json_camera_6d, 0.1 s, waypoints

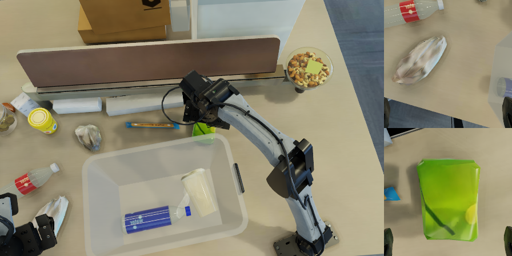R 46 -29 911, -2 18 98, 98 18 -1, 97. L -362 224 610, -17 -4 98, 94 -32 15, 98. Camera 951, 0 -39 -92
{"right": {"position": [0.046, -0.029, 0.911], "rotation": [0.182, -0.967, 0.180, 0.983, 0.183, -0.009], "gripper": 0.097}, "left": {"position": [-0.362, 0.224, 0.610], "rotation": [-0.305, -0.948, -0.094, 0.937, -0.316, 0.150], "gripper": 0.098}}

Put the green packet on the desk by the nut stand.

{"right": {"position": [0.045, -0.018, 0.927], "rotation": [0.192, -0.964, 0.186, 0.981, 0.189, -0.035], "gripper": 0.098}, "left": {"position": [-0.362, 0.224, 0.610], "rotation": [-0.305, -0.948, -0.094, 0.937, -0.316, 0.150], "gripper": 0.098}}
